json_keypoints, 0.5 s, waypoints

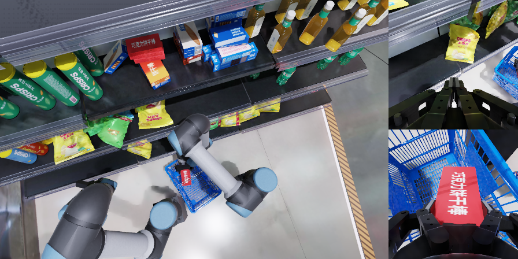R 239 96 218, -49 6 -87, 19 98 -3, 67. L 284 569 629, 53 -31 -78, -50 -87 0, 1. Camera 0 104 1894, 31 -10 -95, -31 -95 0
{"right": {"points": [297.8, 88.3, 322.3, 231.2, 53.4, 219.2, 247.5, 138.5, 216.3]}, "left": {"points": [220.3, 607.1, 723.5, 279.1, 560.3, 629.4, 289.7, 578.6, 629.3]}}

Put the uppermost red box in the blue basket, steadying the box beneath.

{"right": {"points": [259.1, 101.9, 192.6, 190.7, 48.9, 101.0, 185.9, 125.0, 92.8]}, "left": {"points": [220.2, 607.0, 723.6, 279.4, 560.7, 629.5, 289.5, 578.3, 629.4]}}
